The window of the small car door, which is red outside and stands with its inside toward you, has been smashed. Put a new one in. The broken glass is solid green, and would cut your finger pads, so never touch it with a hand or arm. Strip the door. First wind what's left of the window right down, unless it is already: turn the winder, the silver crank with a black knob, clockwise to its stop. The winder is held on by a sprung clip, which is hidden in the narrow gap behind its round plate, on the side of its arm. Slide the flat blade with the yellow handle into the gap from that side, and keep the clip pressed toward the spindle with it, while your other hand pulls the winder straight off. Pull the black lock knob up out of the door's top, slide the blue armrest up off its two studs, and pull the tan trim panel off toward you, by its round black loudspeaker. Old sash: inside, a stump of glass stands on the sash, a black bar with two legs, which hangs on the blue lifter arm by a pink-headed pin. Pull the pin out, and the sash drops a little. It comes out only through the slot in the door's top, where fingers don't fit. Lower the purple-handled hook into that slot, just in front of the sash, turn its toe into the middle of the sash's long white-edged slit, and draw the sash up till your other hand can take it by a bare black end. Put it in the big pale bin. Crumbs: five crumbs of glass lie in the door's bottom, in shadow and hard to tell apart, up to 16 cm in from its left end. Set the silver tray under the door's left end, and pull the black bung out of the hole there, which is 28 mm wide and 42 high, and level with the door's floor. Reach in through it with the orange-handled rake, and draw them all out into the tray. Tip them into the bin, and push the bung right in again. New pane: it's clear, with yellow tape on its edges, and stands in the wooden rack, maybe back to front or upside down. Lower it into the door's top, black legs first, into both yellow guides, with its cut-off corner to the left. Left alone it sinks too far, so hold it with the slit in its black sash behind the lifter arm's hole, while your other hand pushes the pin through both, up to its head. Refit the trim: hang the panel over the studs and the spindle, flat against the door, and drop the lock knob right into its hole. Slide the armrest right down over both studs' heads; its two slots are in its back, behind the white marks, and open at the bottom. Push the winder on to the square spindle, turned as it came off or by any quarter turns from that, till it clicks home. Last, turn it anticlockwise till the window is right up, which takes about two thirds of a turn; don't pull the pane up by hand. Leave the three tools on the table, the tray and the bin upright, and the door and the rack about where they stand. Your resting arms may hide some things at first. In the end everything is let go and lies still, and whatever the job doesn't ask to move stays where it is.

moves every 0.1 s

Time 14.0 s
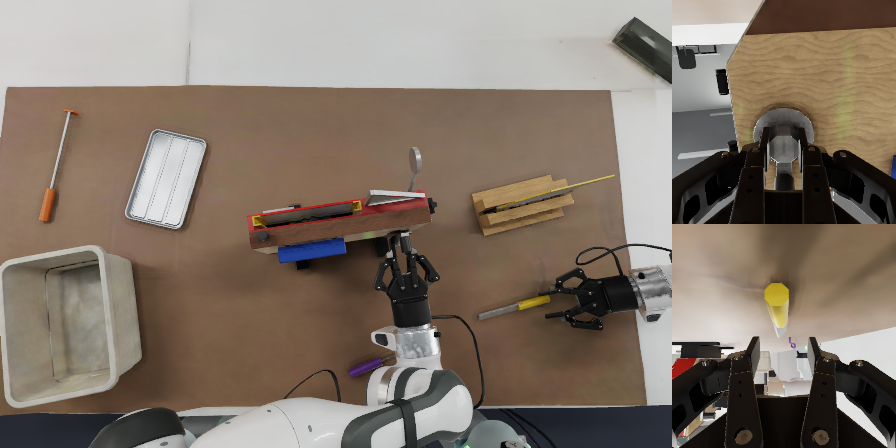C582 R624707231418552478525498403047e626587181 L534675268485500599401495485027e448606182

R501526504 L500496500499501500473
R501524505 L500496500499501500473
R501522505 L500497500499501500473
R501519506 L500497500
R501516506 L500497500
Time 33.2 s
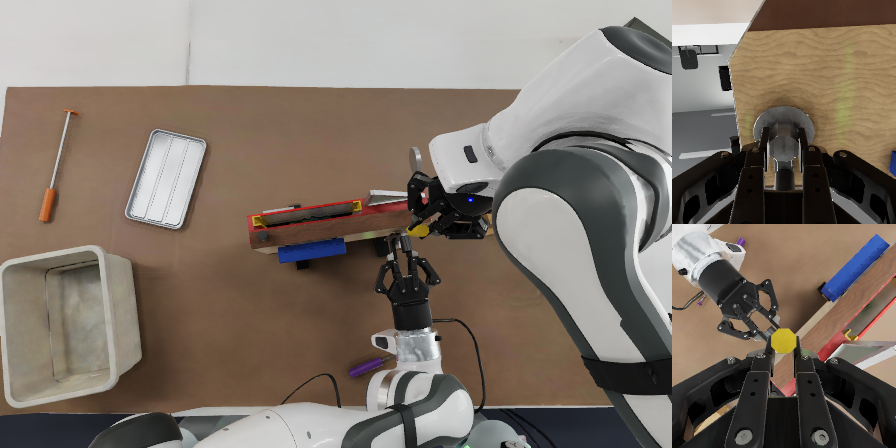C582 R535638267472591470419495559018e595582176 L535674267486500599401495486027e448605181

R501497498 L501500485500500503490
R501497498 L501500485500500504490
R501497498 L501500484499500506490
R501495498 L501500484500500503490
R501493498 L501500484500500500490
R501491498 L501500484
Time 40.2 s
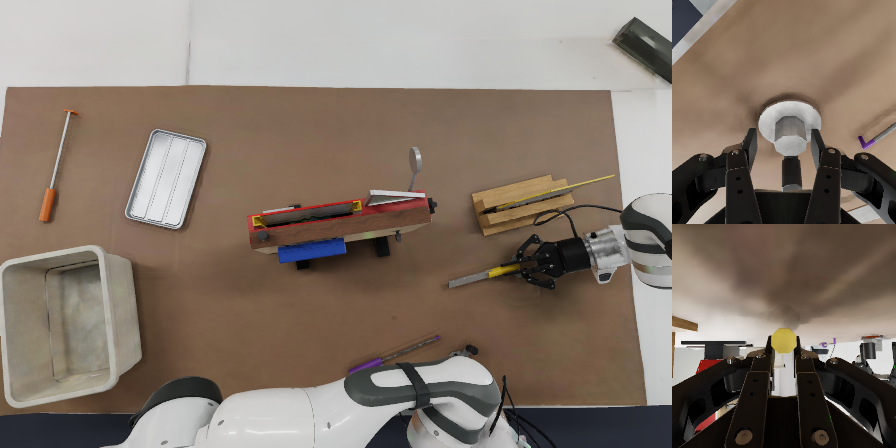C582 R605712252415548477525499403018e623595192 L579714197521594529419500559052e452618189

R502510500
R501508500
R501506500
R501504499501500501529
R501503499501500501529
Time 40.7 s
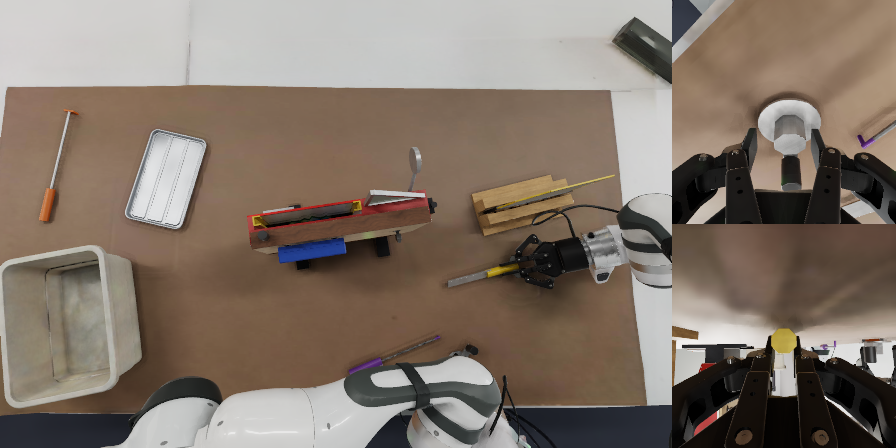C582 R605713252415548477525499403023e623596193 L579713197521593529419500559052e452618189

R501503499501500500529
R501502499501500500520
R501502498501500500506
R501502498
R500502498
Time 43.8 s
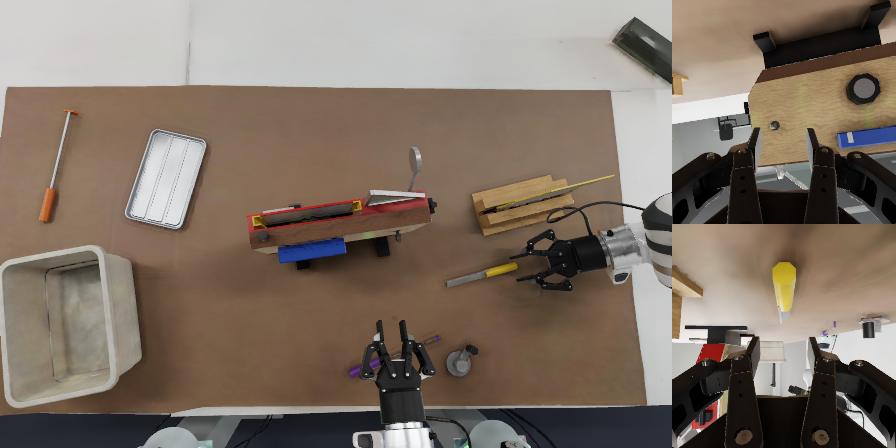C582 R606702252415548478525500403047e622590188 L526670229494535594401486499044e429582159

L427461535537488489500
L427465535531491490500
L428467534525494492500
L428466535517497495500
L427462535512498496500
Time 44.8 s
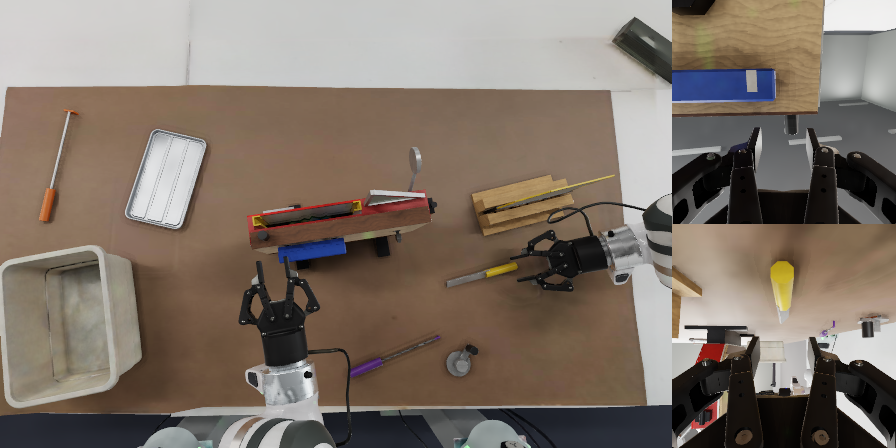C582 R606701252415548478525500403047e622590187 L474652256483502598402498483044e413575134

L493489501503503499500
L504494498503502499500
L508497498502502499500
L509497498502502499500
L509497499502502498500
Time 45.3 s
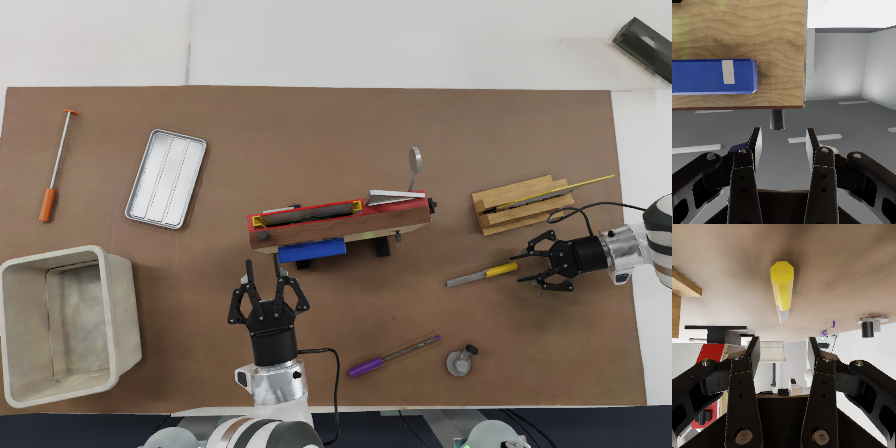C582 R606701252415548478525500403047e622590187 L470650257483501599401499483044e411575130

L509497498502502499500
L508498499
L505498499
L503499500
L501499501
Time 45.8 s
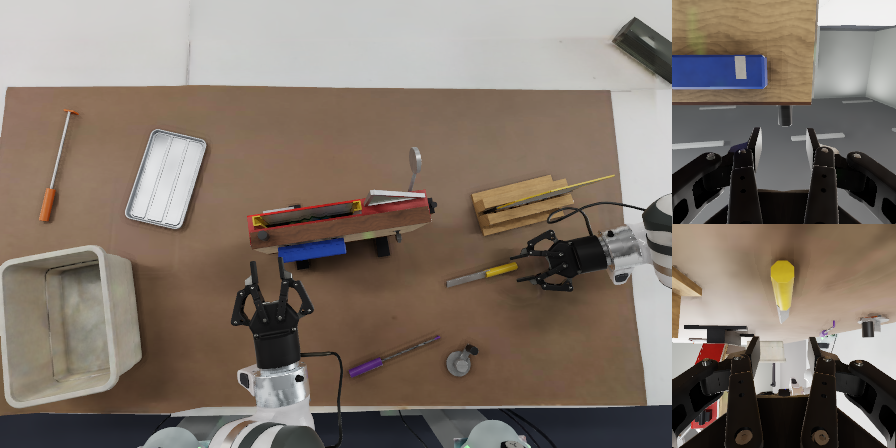C582 R606701252415548478525500403047e622590187 L472649256485499599401500485044e411575130

hold
L501500502
L501501502
L501502502
L501502502
L501502501
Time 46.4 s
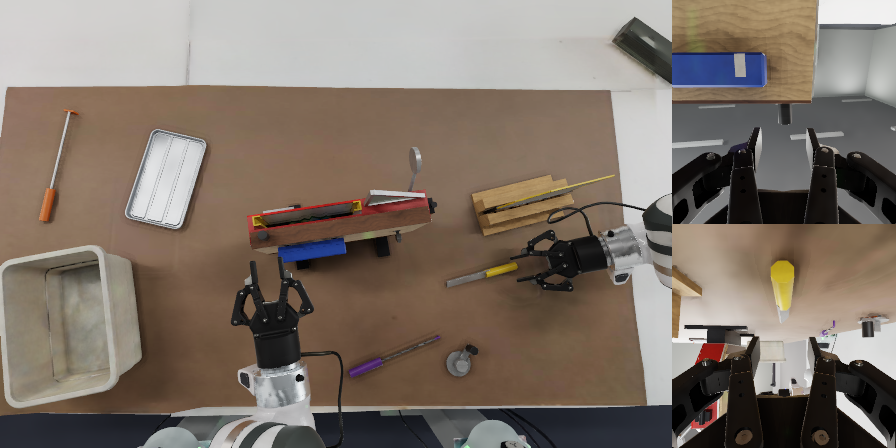C582 R606701252415548478525500403047e622590187 L472649256485499599401500485044e411575131

hold
hold
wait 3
L498501506
L497502512
L495504519
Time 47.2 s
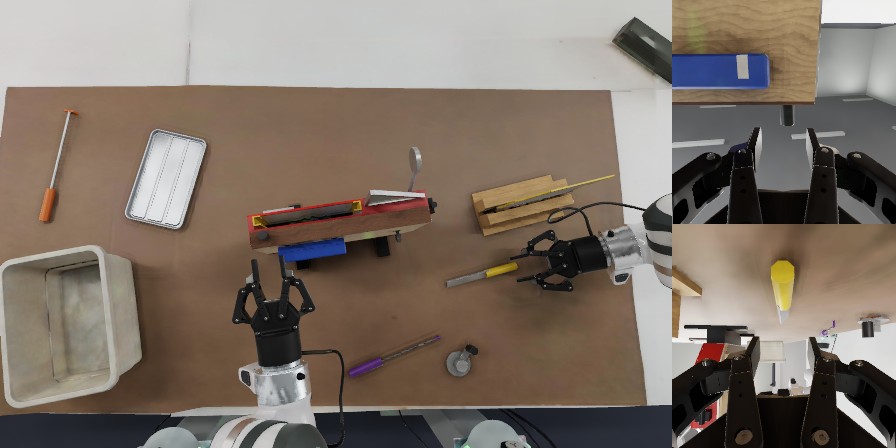C582 R606701252415548478525500403047e622590187 L473649257485498599401499485044e412575132

L493506524498499500500
L492507525
L493507525
L495506522
L496506519
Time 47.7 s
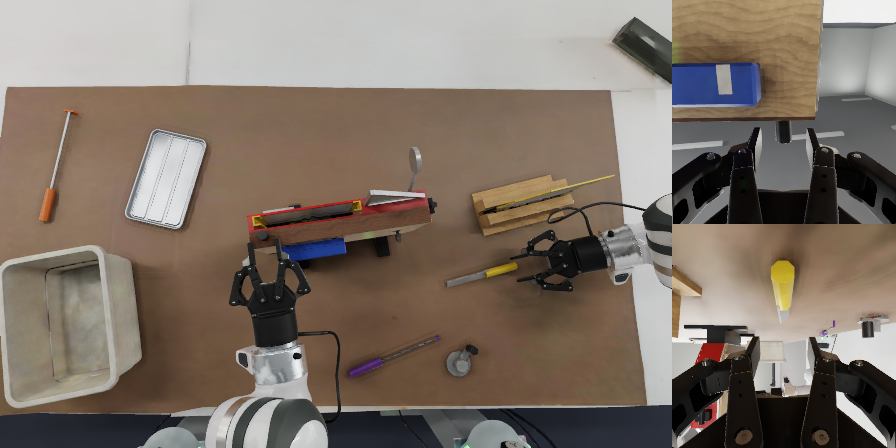C582 R606701252415548478525500403047e622590187 L470650265484499599401499484044e413575138

L497504513
L498503509
L499502505
L499501504
L498501503499501499460
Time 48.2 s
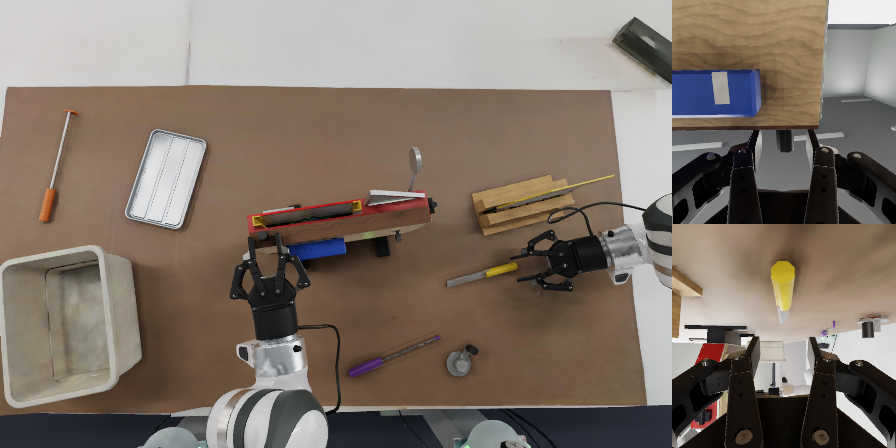C582 R606701252415548478525500403047e622590187 L470651267484499599401499484043e413575140

L498501503499501499460
L498502503498501499460
L498502502498500499474
L498501501499500500484
L499501500499500500484
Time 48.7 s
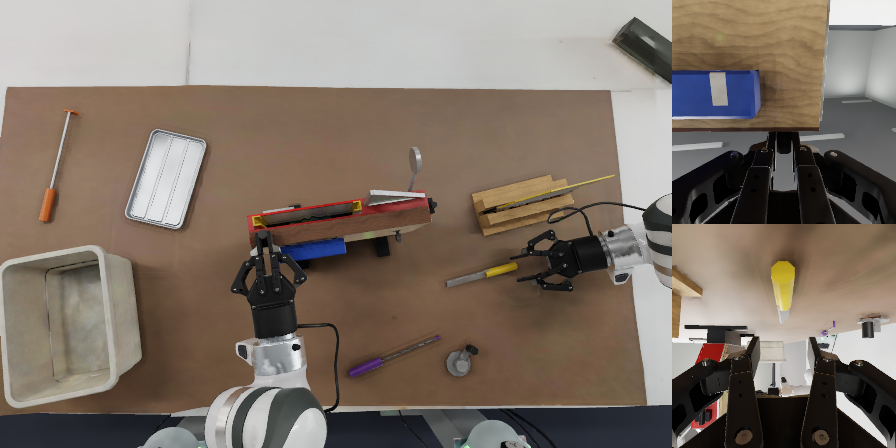C582 R606701252415548478525500403047e622590187 L470651267484499599401499484016e413575140

L499501500499500500484
hold
hold
hold
hold
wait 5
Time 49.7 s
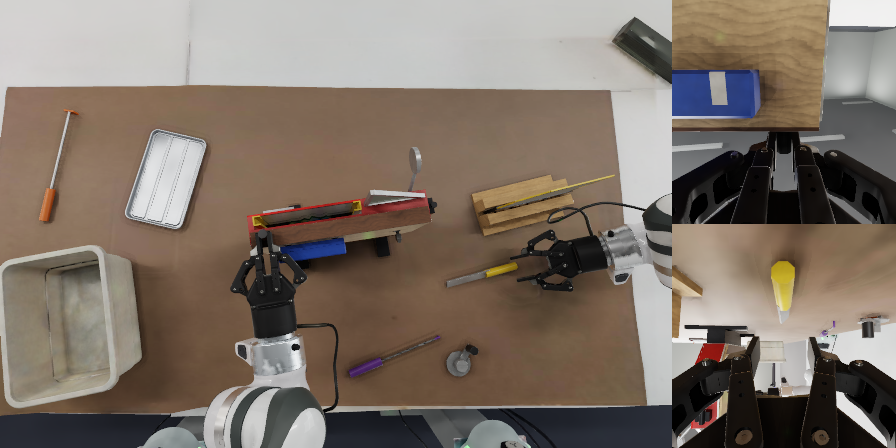C582 R606701252415548478525500403047e622590187 L470651267485500599401500485016e413575140

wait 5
L499496500
L499491500
L500486500
L500482499
L500477499
L500472499
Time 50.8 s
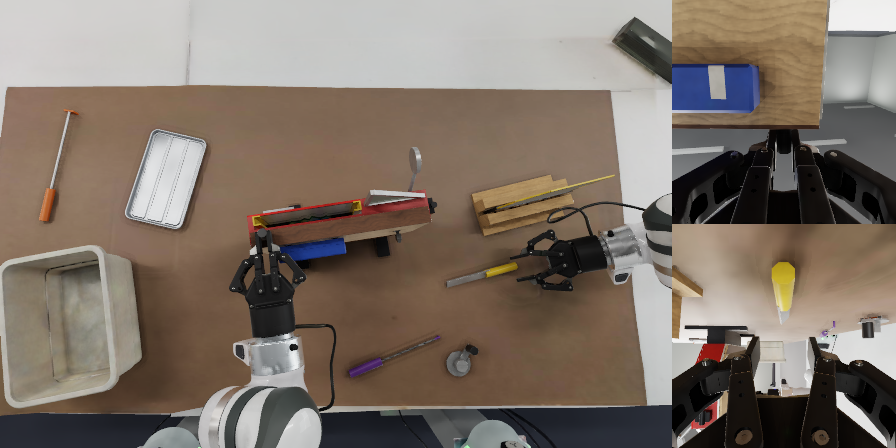C582 R606702252415548478525500403047e622590187 L470650268486502599401500486016e412574138

L500465498
L501460498503499501490
L502460487503499501490
L503464475503499501490
L497482457496499500490
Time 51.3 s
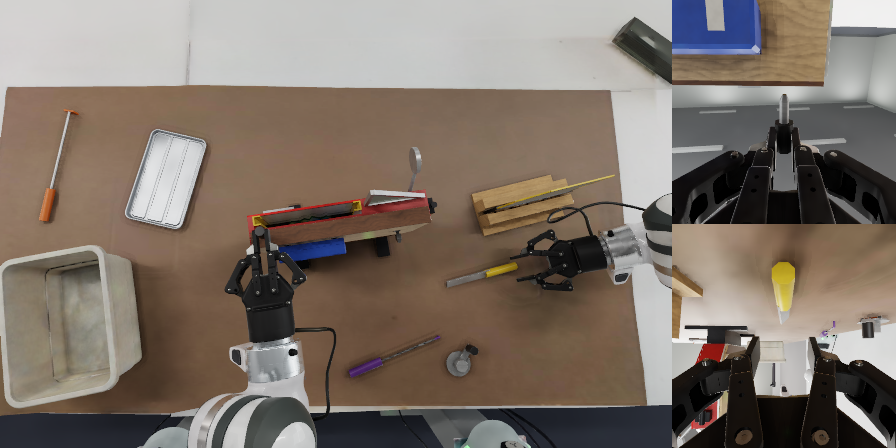C582 R606702252415548478525500403047e622590187 L471642266486504599401501486016e410575131

L491499441489499499490
L474524440478499498490
L457539445470499497490
L445550454464499496490
L441556459461499496490
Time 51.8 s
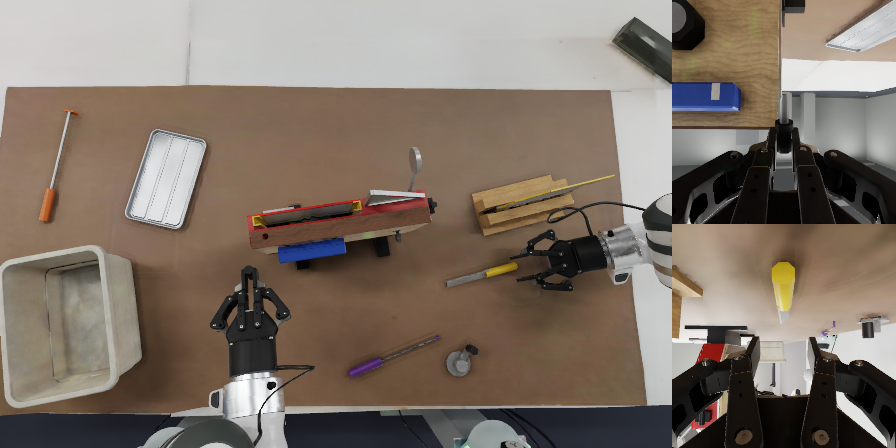C582 R606702252415548478525500403047e622590187 L462656250486541590401501485016e401576116

L444560460459500495490
L447564460459500495490
L450568459458501495490
L452571457457501495490
L455572456456502495490
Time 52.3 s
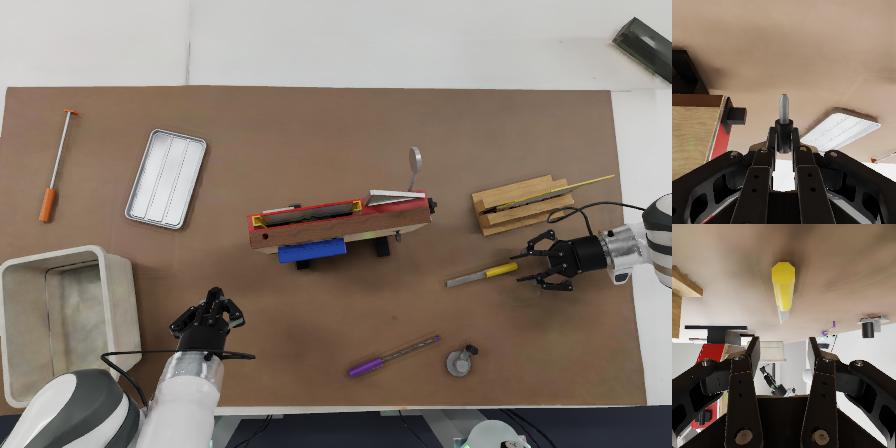C582 R606702252415548478525500403047e622590187 L443678240491580560402501483016e387578116

L456572455455502495490
L460567457458503496490
L466562461460503497490
L477551469469503499490
L486540477476503501490
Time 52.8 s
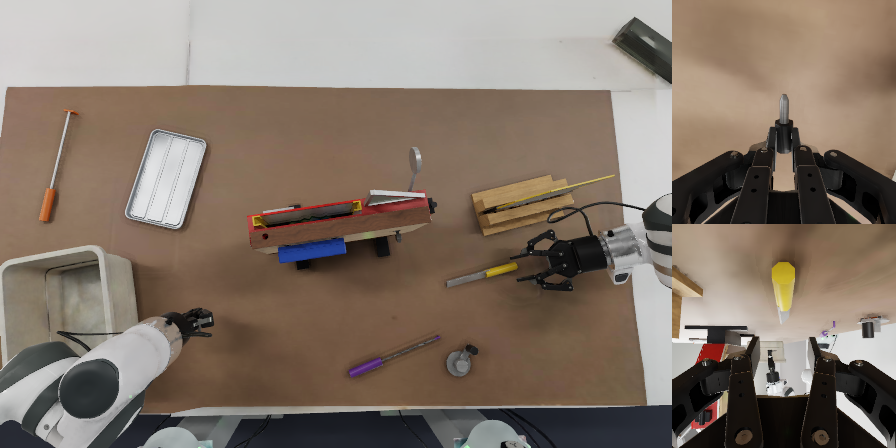C582 R606702252415548478525500403047e622590187 L425702227502599513402504482016e378578127

L495531484484503503490
L499527488488503503490
L502525490491503503490
L504524492493503502490
L505520493495503502490
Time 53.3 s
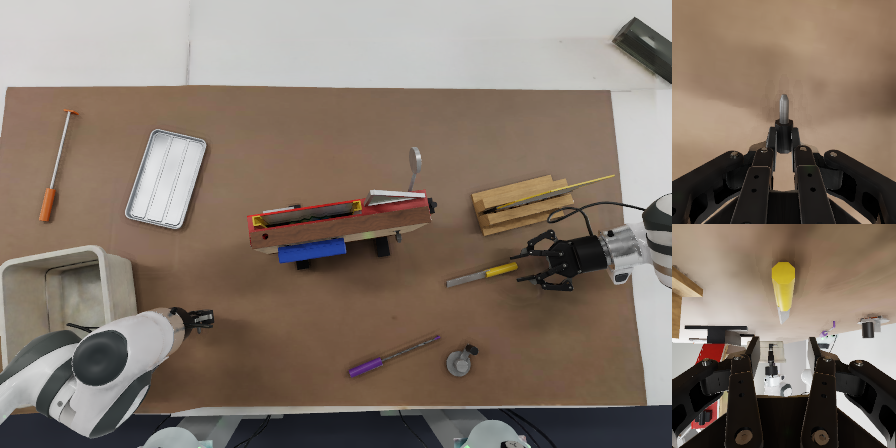C582 R606702252415548478525500403047e622590187 L423710225501600505402501482016e382576135

L505518493495503501490
L505515492496503501490
L505514492496503501490
L505511492496503501490
L506509491496503501490
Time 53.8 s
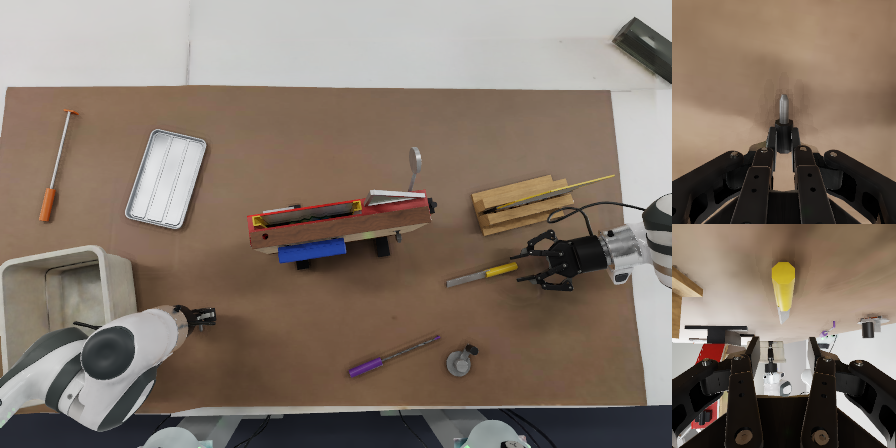C582 R606702252415548478525500403047e622590187 L423713226500600504402501482016e385575139

L506507491496503501528
L506506491496503500528
L506506491496503500528
L506506490496503500518
L505506491496502501505
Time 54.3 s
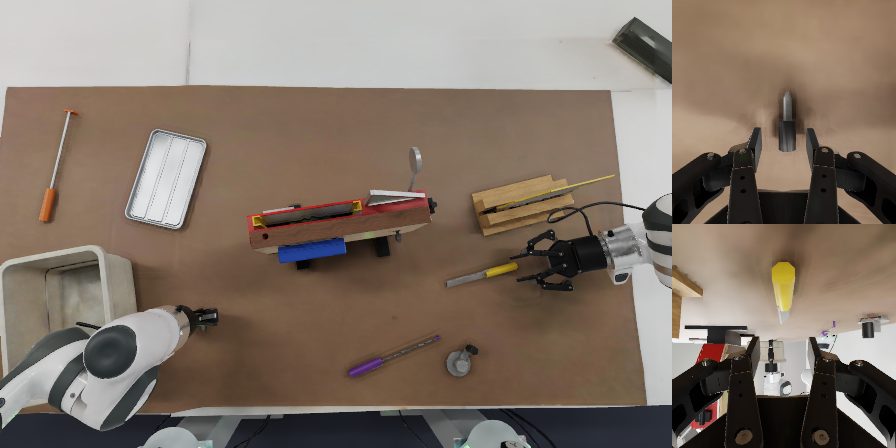C582 R606702252415548478525500403047e622590187 L424714225501600503401501483043e385575140

L503504493497502501500
L500503495497501501500
L498500497
L498498499
L499497501
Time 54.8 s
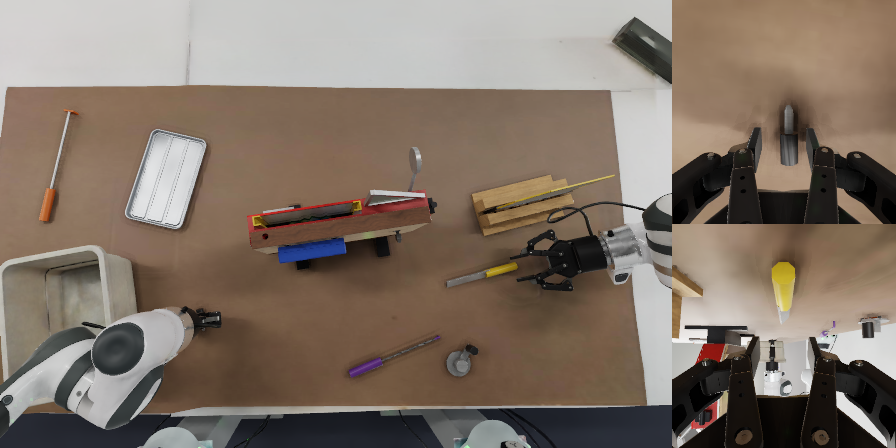C582 R606702252415548478525500403047e622590187 L424716223500600500401500485043e386575141

L500497502
L500498501
hold
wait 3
L501485499
L502471498
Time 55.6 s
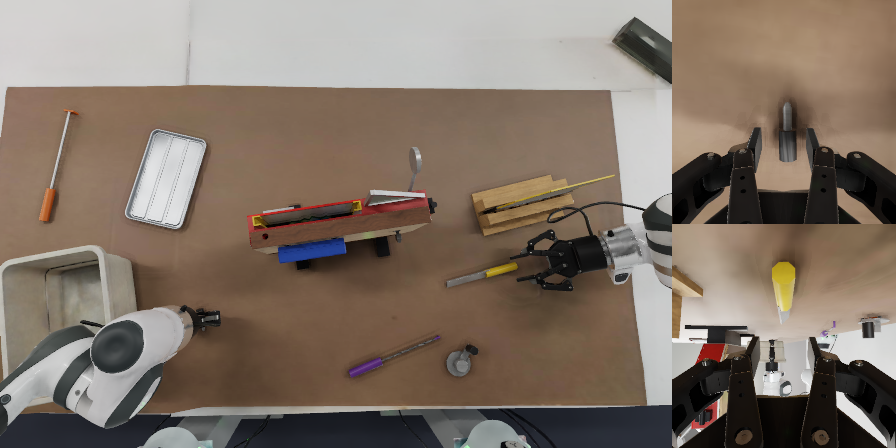C582 R606702252415548478525500403047e622590187 L424715223499600500401499484043e386575141

L511452501508493499506
L520437504516486498506
L532432509528474497506
L538433513537466496500
L546443515543461493500
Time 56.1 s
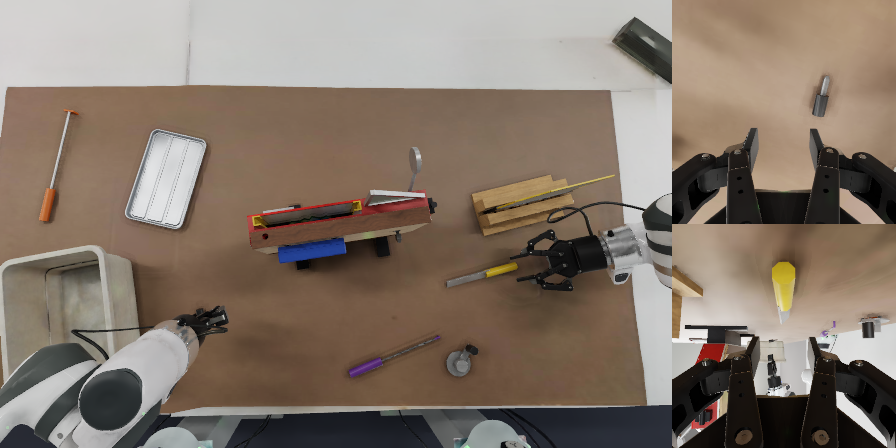C582 R606702252415548478525500403047e622590187 L436693228499597523408507463049e381577124

L553452517546460489500
L559459520548460483500
L565462524549461479500e581502462
L571460527552463472500e596507463
L579458529555464467500e607514465
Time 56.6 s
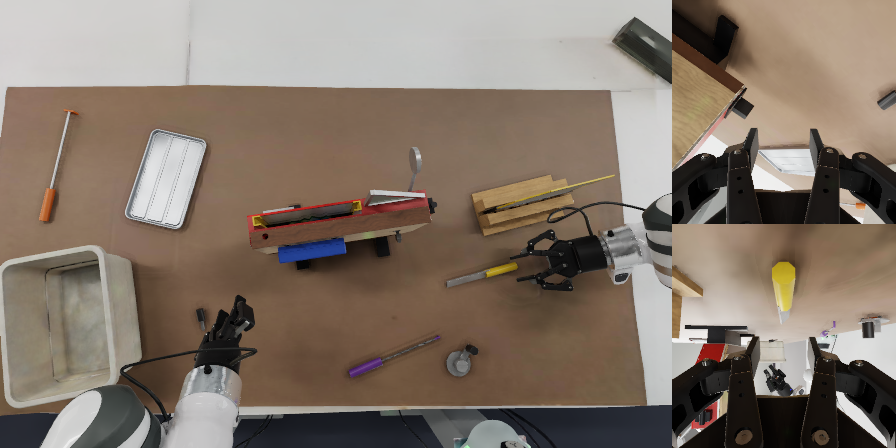C582 R606702252415548478525500403047e622590187 L452679235492577563431541441049e395579111

L589456532560466461500e616522469
L595456533562469457500e617526476
L588464528556476460500e605526482
L594469529559478456500e609529492
L582477524551484462500e594527496
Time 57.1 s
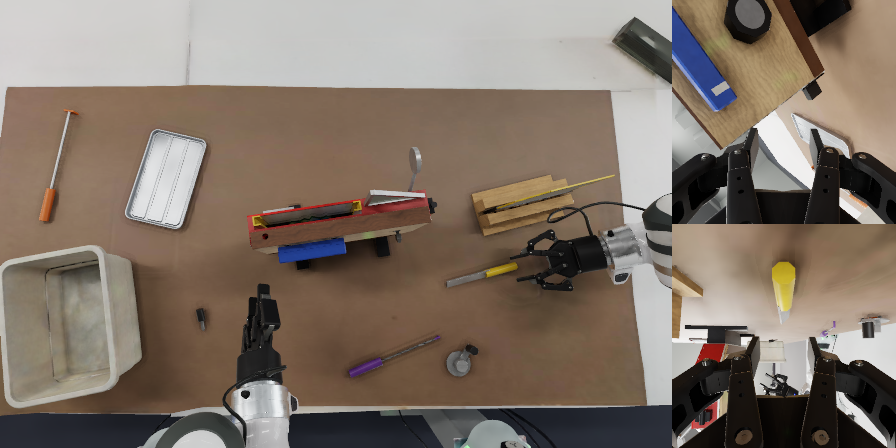C582 R606702252415548478525500403047e622590187 L467668242485548586459576451049e416582106

L587480525554486459500e599533504
L576486520546492465500e584530505
L571493519542496467500e582535507
L564499518537499471500e580541505
L543503515525501481500e560535502
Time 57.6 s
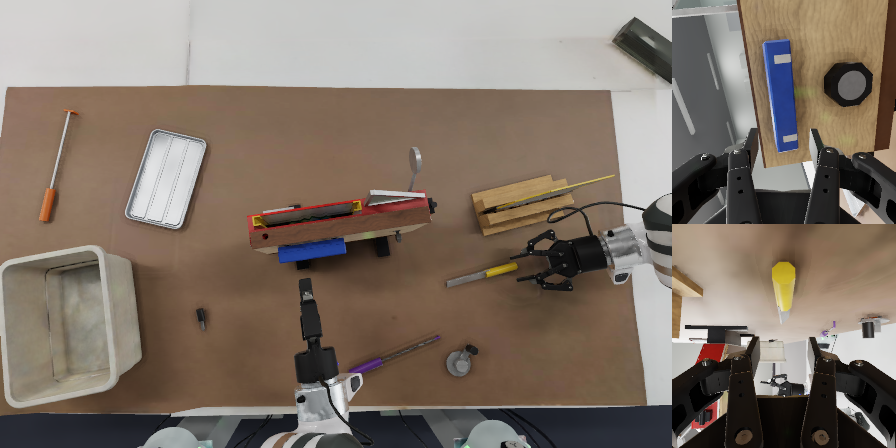C582 R606702252415548478525500403047e622590187 L489663247483509598495599490049e439589107

L522504512515502490500
L507502509508502496500
L501501506504502498500
L500503503502503499500
L499505503502502500500
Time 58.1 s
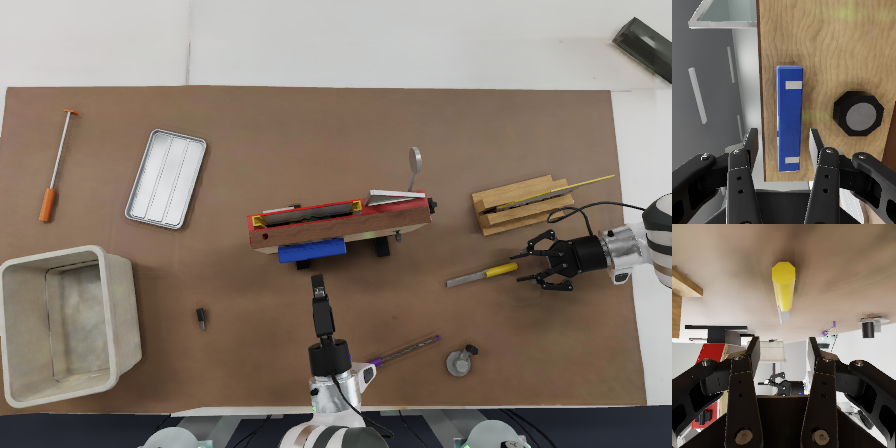C582 R606702252415548478525500403047e622590187 L493662249483501599500600499049e447594107

L498505503
L498506502
L498505501
L499503500
hold
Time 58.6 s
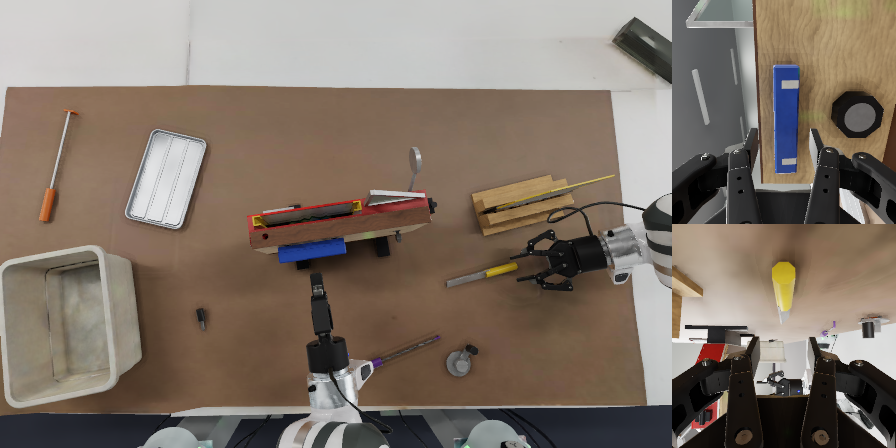C582 R606702252415548478525500403047e622590187 L493664250484500599500600500049e448595107

hold
hold
hold
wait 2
L498500505
L497499511
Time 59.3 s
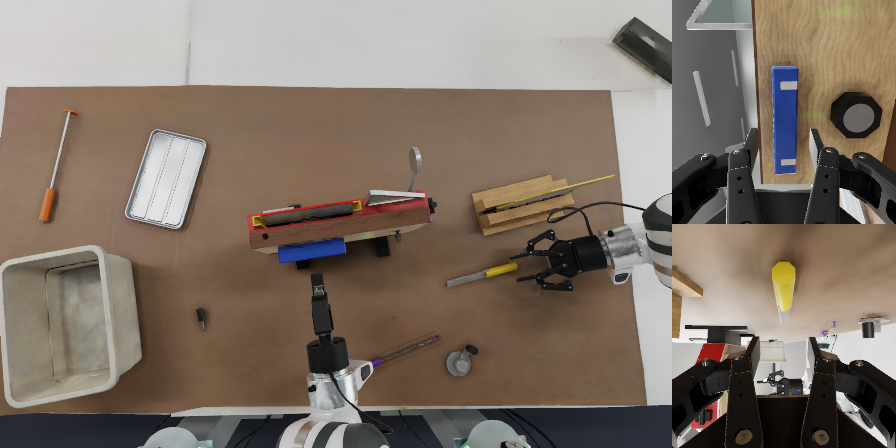C582 R606702252415548478525500403047e622590187 L493664250485499599499600501049e448596107

L496499516
L496499520
L497498522
L500496522
L502496520
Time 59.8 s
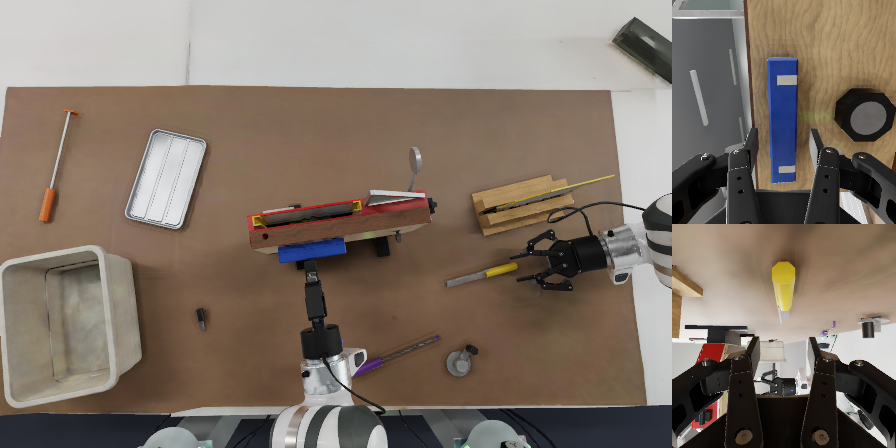C582 R606702252415548478525500403047e622590187 L490664257484500599500600500049e450596110

L504496518
L505497516
L505497515
L505498511
L506497507
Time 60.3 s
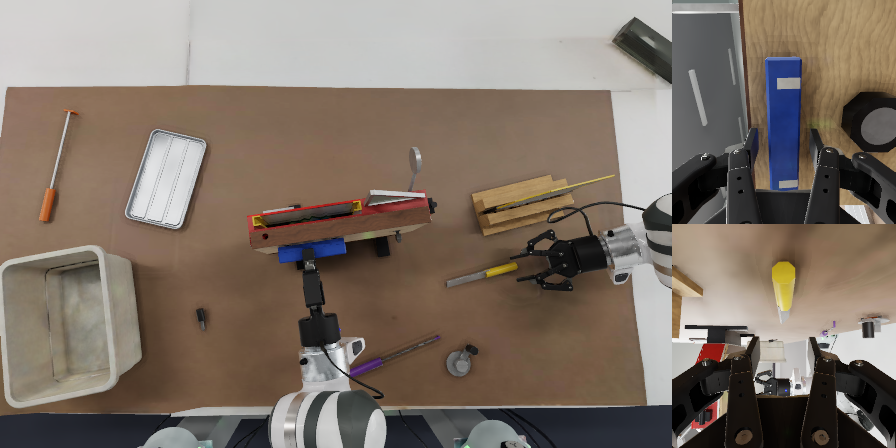C582 R606702252415548478525500403047e622590187 L489664261484501599499600499049e453597113

L506497504
L507497502
L507497502501501500460
L506497502501501500460
L505497503501500500460
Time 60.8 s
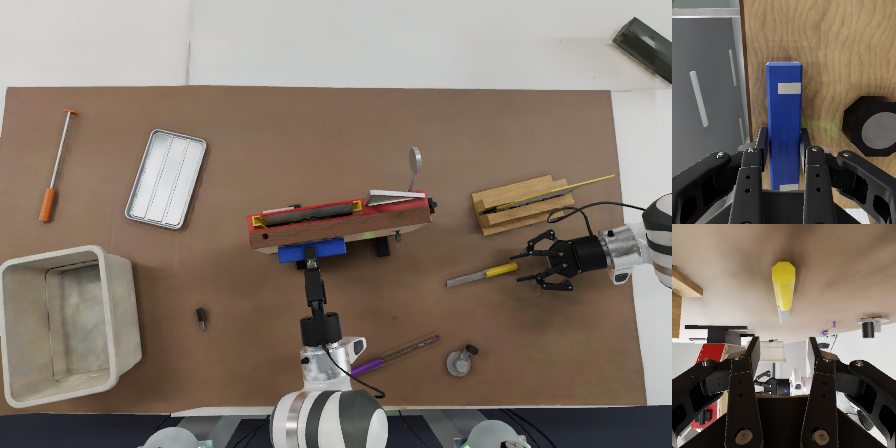C582 R606702252415548478525500403047e622590187 L490664262485500599499600500029e453597113

L503498503501500500468
L502498502500500500472
L502498502500500500472
L502498502500500500472
L502498502
L502498502
L502498502
L502498502
L502498502
L502498502
L502498502
L502498502
L502498502
L502498502
L502498502
L502498502
L502498502
L502498502
L502498502
L502498502
L502498502
L502496502
L501493502
L501491501
L501488501
L501486501
L501484500
L501481500
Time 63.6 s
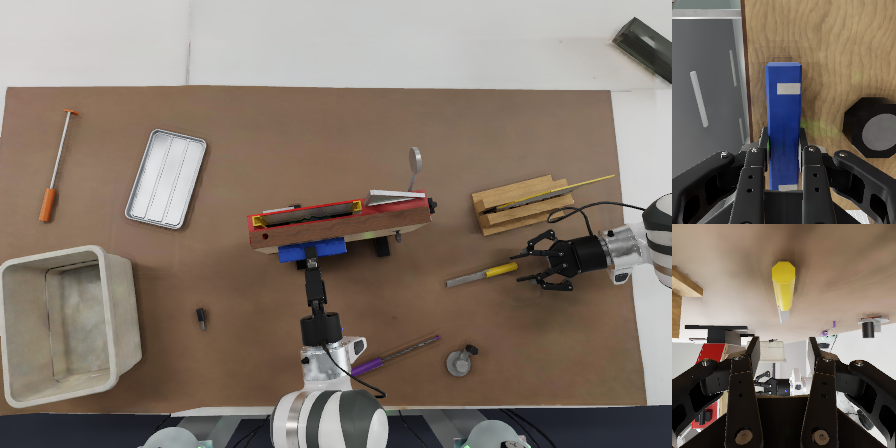C582 R606702252415548478525500403047e622590187 L490664262485500599500600500027e453597113

L500479500
L500475500
L500473500
L500471500
L498472499
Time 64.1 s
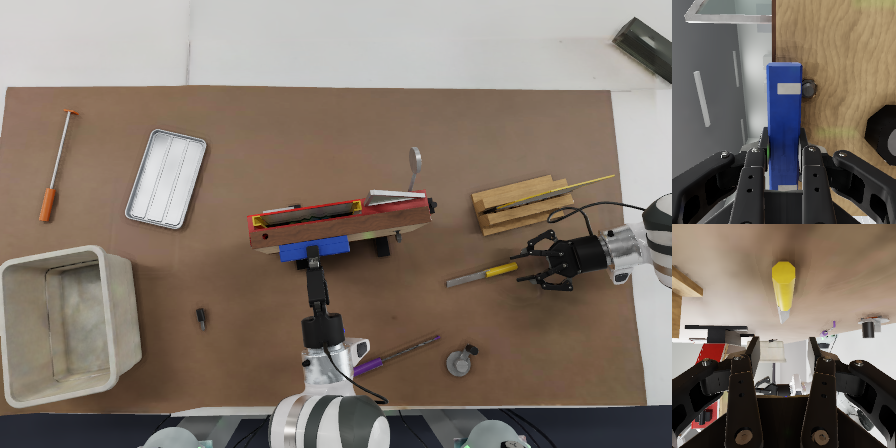C582 R606702252415548478525500403047e622590187 L491657262486498599501600502027e452596111

L495480499
L494489499497499502490
L493496499497499502490
L493499499497499502490
L493500499497499502490
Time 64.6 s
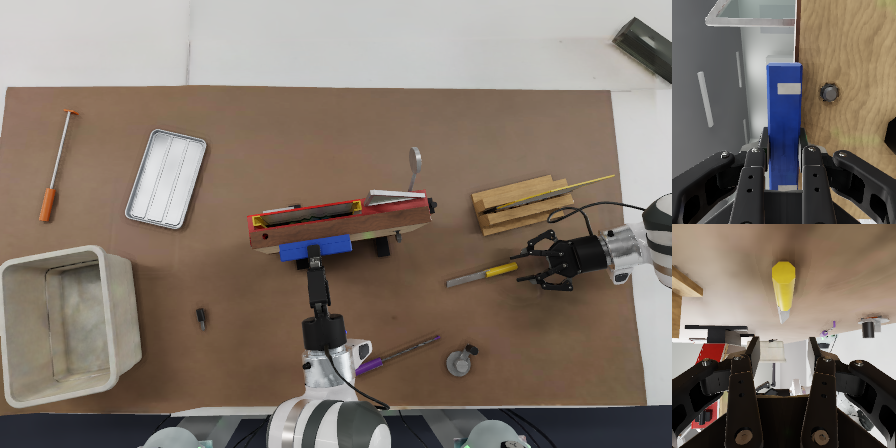C582 R606702252415548478525500403047e622590187 L492653262486497599501600503027e450596111

L493500499497499502490
L493500499497499502490
L493502499497499501490
L493503499
L494504499
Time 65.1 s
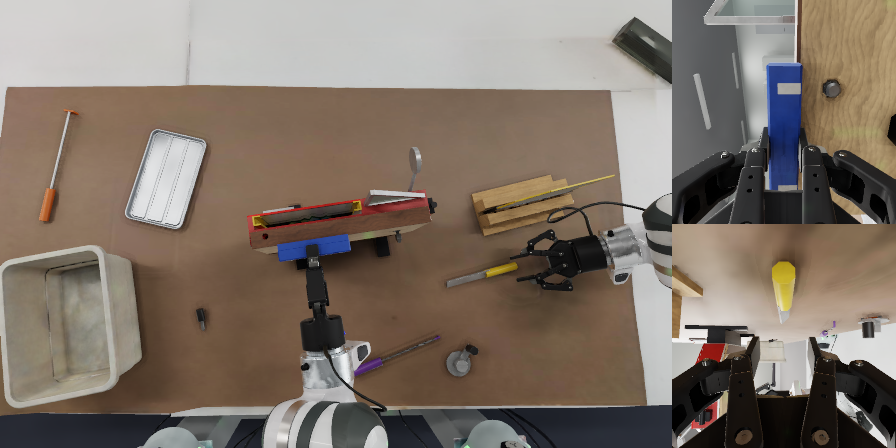C582 R606702252415548478525500403047e622590187 L491653262486500599500600500027e448593112

L495503499
L497502499
hold
hold
hold
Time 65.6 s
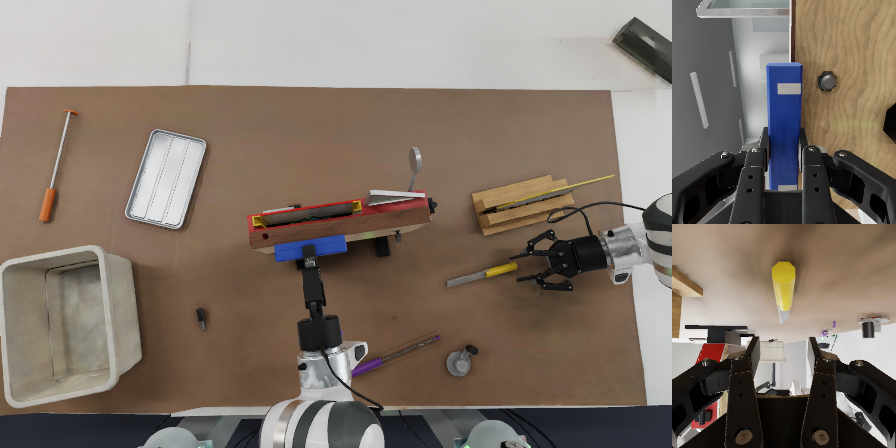C582 R606702252415548478525500403047e622590187 L490654262485501599499600499027e447592112

L502499500
L502499500
L502499500
L502499500
L502499500
L502499500
L502499500
L504499487
L506498475
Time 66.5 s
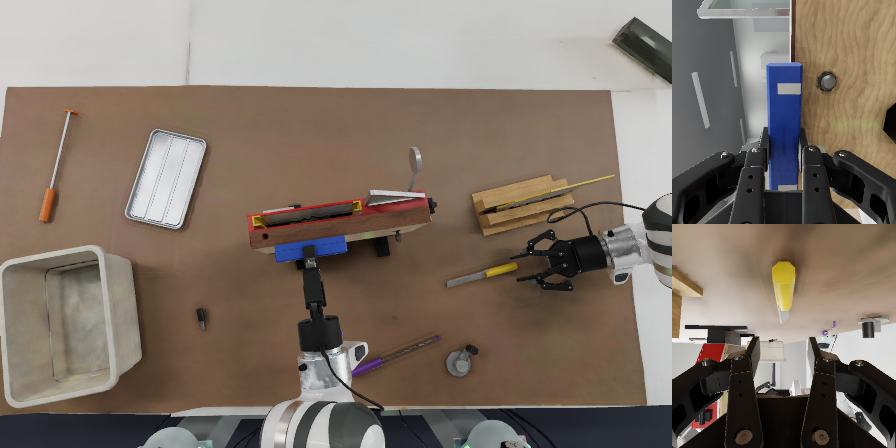C582 R606702252415548478525500403047e622590187 L490654261486500599499600500027e445592111

L504503457496500499490
L500509442491499498490
L488524433478499497490
L478538430466499496490
L471554429456500495490
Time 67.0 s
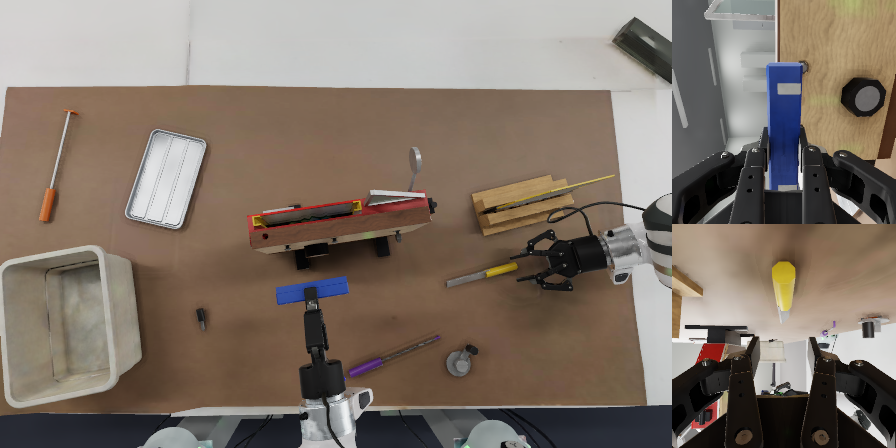C582 R606702252415548478525500403047e622590187 L489656241485517597504599484027e431589102

L470568430449501494490
L471576430446502494490
L474577429446502494490
L477574428447503493490
L479569427449504492490
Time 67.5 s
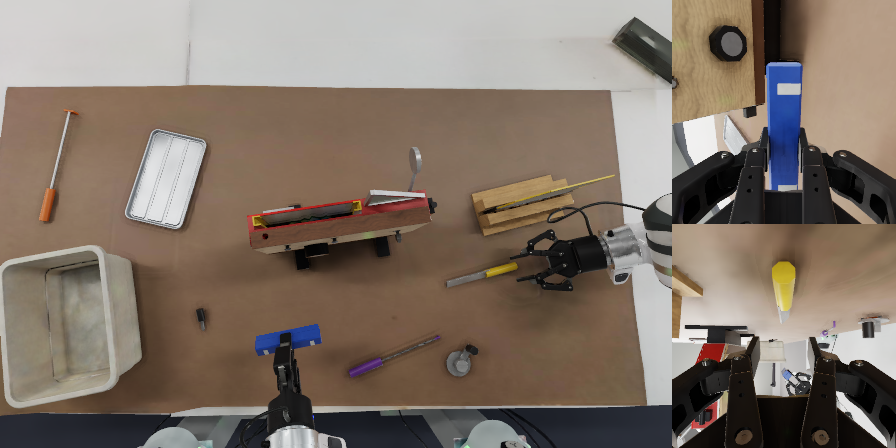C582 R606702252415548478525500403047e622590187 L477679215487572568513569429027e403580106

L480565426450504492490
L480562426451503492490
L481556431456502493490
L483550437459502494490
L489540451469502495490
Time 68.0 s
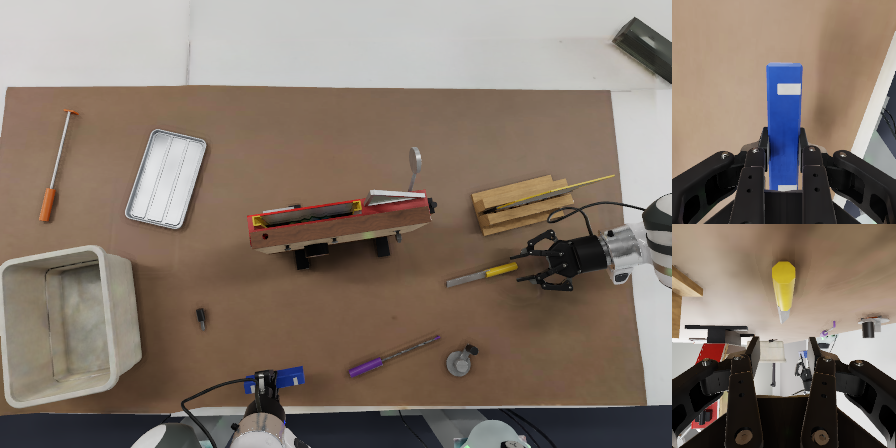C582 R606702252415548478525500403047e622590187 L469699191497598518517519403027e388577117

L494533464477502496490
L499528476485501497490
L502526484490501498490
L504525490493501498490
L506525494495501498490
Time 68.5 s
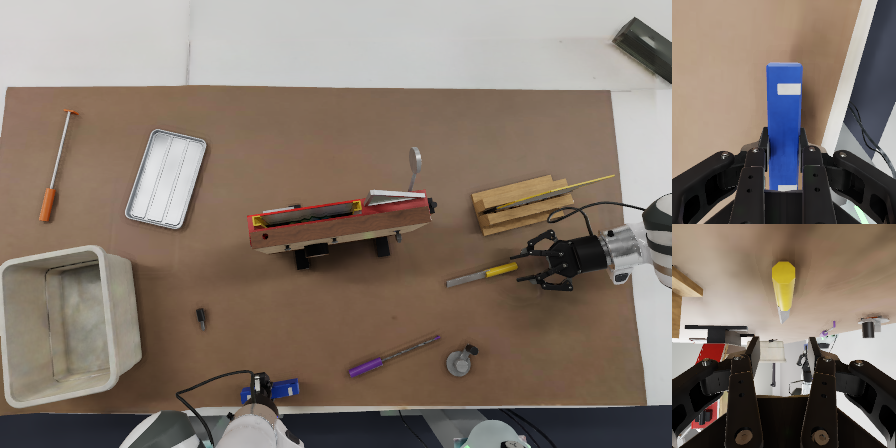C582 R606702252415548478525500403047e622590187 L466707184498600503517504401027e388576123

L507522496496501498490
L507519497497501497490
L507516497497501497490
L507514497498501497490
L506511497498501497490
